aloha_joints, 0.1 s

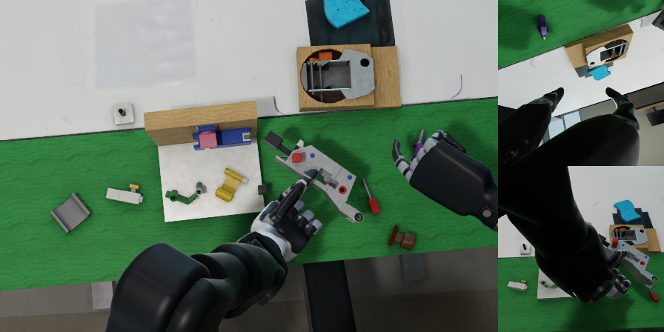R joints -75 -79 97 -18 -48 7 -21, 453 -240 179, 70 7 -71, 17 95 26, 54, tips 6 88 175, 8 158 188, -6 94 121, -25 98 124, -43 98 120. L joints -129 5 -136 -21 113 -17 -8, 424 -75 165, 79 -61 -5, 2 9 -100, 39, tips 4 111 164, 5 173 168, 14 113 108, 34 116 106, 51 119 104. Camera 306 23 1218, 13 -1 -99, -5 -100 0
[-2.252, 0.090, -2.374, -0.375, 1.977, -0.292, -0.140, 0.41, 0.004, 0.111, 0.164, 0.005, 0.173, 0.168, 0.014, 0.113, 0.108, 0.034, 0.116, 0.106, 0.051, 0.119, 0.104, -1.302, -1.371, 1.700, -0.322, -0.829, 0.124, -0.367, 0.58, 0.006, 0.088, 0.175, 0.008, 0.158, 0.188, -0.006, 0.094, 0.121, -0.025, 0.098, 0.124, -0.043, 0.098, 0.120]

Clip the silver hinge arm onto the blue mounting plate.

[-2.324, 0.095, -2.365, -0.430, 1.778, -0.280, -0.185, 0.00, 0.004, 0.111, 0.164, 0.005, 0.173, 0.168, 0.014, 0.113, 0.108, 0.034, 0.116, 0.106, 0.051, 0.119, 0.104, -1.301, -1.371, 1.700, -0.322, -0.829, 0.123, -0.367, 0.66, 0.006, 0.089, 0.174, 0.008, 0.158, 0.188, -0.006, 0.094, 0.121, -0.025, 0.098, 0.124, -0.043, 0.098, 0.120]
